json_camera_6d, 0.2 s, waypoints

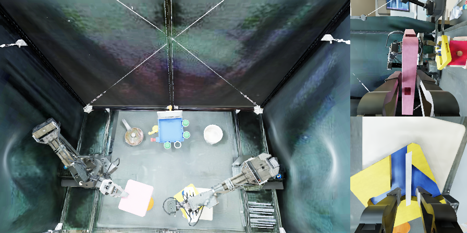R 81 451 1011, 0 42 91, 10 90 -42, 22. L -218 361 898, 96 23 -14, 2 44 90, 18. Camera 1241, -1 -41 -91
{"right": {"position": [0.081, 0.451, 1.011], "rotation": [0.995, -0.097, 0.040, 0.105, 0.903, -0.416], "gripper": 0.022}, "left": {"position": [-0.218, 0.361, 0.898], "rotation": [-0.269, 0.867, -0.419, 0.020, 0.440, 0.898], "gripper": 0.018}}

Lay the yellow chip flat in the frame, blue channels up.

{"right": {"position": [0.083, 0.451, 1.014], "rotation": [0.995, -0.099, 0.034, 0.104, 0.904, -0.415], "gripper": 0.022}, "left": {"position": [-0.216, 0.369, 0.900], "rotation": [-0.278, 0.878, -0.389, 0.011, 0.408, 0.913], "gripper": 0.004}}
